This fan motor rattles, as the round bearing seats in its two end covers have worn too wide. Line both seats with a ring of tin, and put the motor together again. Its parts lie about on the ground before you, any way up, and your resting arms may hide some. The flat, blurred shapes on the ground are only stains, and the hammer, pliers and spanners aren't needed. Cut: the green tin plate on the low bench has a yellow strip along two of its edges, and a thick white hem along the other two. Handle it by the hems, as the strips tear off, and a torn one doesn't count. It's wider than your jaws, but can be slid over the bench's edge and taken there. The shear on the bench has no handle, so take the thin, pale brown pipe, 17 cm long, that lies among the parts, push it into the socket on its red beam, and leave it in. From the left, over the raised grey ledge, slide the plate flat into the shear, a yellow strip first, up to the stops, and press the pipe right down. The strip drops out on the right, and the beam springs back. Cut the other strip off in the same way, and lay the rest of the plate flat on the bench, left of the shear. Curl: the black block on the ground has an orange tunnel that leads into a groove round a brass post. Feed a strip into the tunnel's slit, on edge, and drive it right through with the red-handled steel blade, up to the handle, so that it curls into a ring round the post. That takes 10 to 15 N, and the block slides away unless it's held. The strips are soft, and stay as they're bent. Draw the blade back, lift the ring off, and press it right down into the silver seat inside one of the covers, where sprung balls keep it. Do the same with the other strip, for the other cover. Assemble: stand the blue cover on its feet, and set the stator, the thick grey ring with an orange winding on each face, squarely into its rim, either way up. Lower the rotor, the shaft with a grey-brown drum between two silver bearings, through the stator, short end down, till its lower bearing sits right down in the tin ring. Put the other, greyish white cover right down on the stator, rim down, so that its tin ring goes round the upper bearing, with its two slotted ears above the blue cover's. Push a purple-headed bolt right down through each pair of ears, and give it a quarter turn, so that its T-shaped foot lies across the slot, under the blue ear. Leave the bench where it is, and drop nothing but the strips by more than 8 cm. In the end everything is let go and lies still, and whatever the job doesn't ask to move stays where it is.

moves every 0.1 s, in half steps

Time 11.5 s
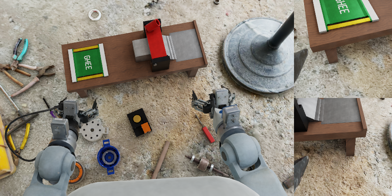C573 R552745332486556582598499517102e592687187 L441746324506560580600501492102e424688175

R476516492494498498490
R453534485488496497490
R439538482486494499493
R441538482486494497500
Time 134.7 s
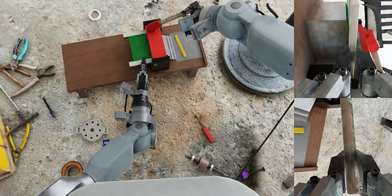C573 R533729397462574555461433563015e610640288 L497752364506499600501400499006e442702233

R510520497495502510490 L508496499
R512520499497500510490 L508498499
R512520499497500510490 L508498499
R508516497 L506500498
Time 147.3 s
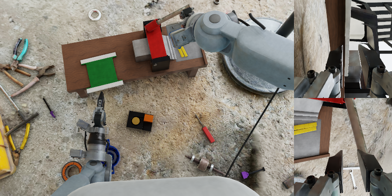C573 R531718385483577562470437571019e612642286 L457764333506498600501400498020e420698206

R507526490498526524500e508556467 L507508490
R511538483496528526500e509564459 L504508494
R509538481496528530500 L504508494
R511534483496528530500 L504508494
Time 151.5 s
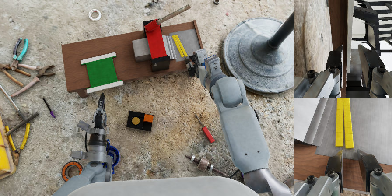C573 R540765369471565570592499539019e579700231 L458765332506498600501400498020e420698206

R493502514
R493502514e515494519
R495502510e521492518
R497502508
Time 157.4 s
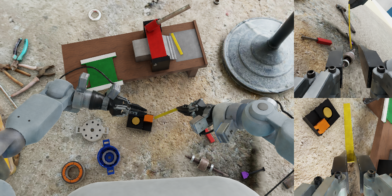C573 R527747314432569527455433559009e633656233 L500751311597519482498435424020e403678258

L519502491
L517502493
L517504493
L517502491
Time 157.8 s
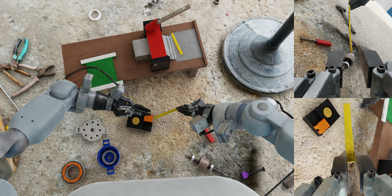C573 R527747314432569527455433559009e633656233 L503751310597519482498435424020e404679259

L517502491e503496510
L511502493e503494512
L504500496
hold
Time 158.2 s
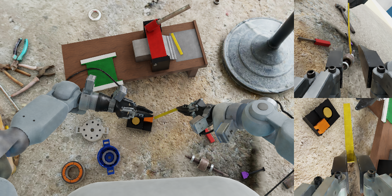C573 R527747314432569527455433559009e633656233 L504752309596519481498435424020e404678260

hold
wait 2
L514502497
L524504496498498502500
L525504494
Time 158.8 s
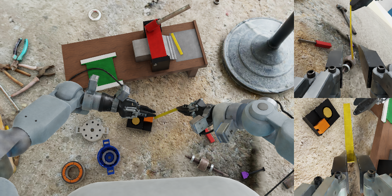C573 R527747314432569527455433559009e633656233 L507752310596519482499435424020e405678260

L519504491496498502500
L512504495
L511502493
L510504495
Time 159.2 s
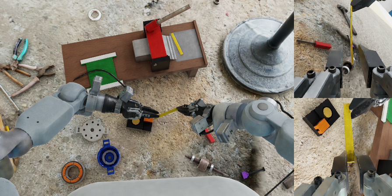C573 R527747314432569527455433559009e633656233 L510753309597520483500434425020e405679259

L515504493
L515504493
L510504495
L504502494
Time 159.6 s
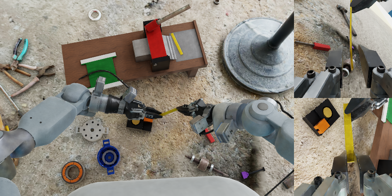C573 R527747314432569527455433559009e633656233 L513753309597520483500434425020e406680260

L500502496
L498502496
L498504498
L498504498500500500481
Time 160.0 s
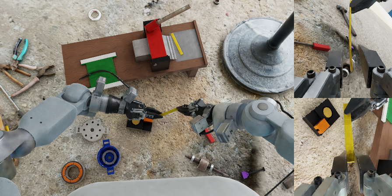C573 R527747314432569527455433559009e633656233 L513753309597520483500434425016e406680260

L498504498500500500481
L498504498500500500489
L498502498
L496502498
L496502498
L498504498
L498502498
L496502498
L496502498
L498502498
L498504498
L496502498
L496502498
L498504498
L498502498
L496502498
L496502498
L498502498
L498502498
L496502498
L496502498
L498502498
L498502498
L496502498
L496502498
L498504498
L498502498
L496502498
L496502498
L498502498
R500500500500500500515 L498502498
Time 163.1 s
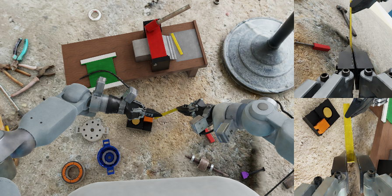C573 R527747314432569527455433559010e633656233 L513753309597519483500434425002e406680260

R500500500500500500515 L496502498
R500500500500500500512 L496502498
L498502498
L498502498
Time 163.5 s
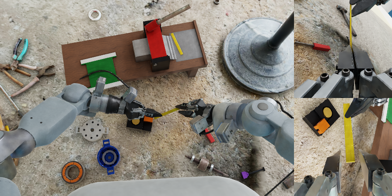C573 R527747314432569527455433559023e633655233 L513753309597519483500434425002e406680259

L498502498
L498502498
R521480491498502500500 L498502498
R541458481496504502500 L498502498
R535468485
R507496490486510501500
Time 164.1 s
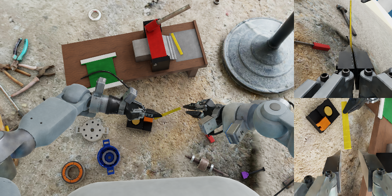C573 R533742312433569527458435563023e637648231 L513753308597519483500434425002e406680260

R490512495474520504500
R486514501473522506500 L494506504512506507499
R492518503474524504500 L489512507523512514499
R492518503472524504500 L491508513529512514499
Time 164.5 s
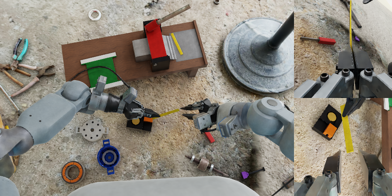C573 R531745311434572523473449582023e634653232 L511756309594528481500442418002e405678261

R490516503471522506500 L493508512531512514499
R492516505474522504500 L493510508529514514499
R494518506474524504500 L493508508529514512499
R490518503471524506500 L493508510529512514499
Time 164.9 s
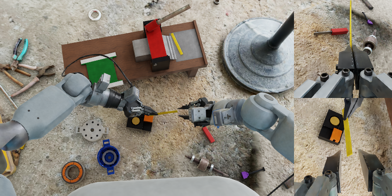C573 R528749311435574519490467594023e631659233 L509758311588543480498462408002e402674263

R492518503472524504500 L491510507529512514499
R492518503474524504500 L496506506529514512499
R490516503473522506500 L496508506527514514499
R492518501471522506500 L493508508529514514499
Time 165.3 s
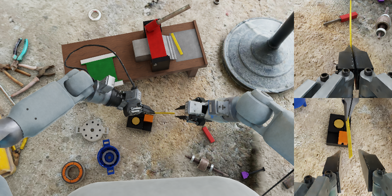C573 R526752310435575515508487599023e628664234 L507761313581556483492482402002e399670265

R494518506472524504500 L493508508529514512499
R496512504484514501500 L498504502516508507499
R494508504 L502500498508504505499
R494510502498502500500 L498504502510504505499
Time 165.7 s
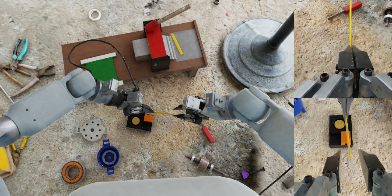C573 R525755311435575513516497599023e625668235 L506762314577563486487493401002e397668265

R492514499 L498504502512504505499
R492514499496502502500 L498504502512504505499
R492512501 L498502502510506505499
R494510502 L498502502508504505499
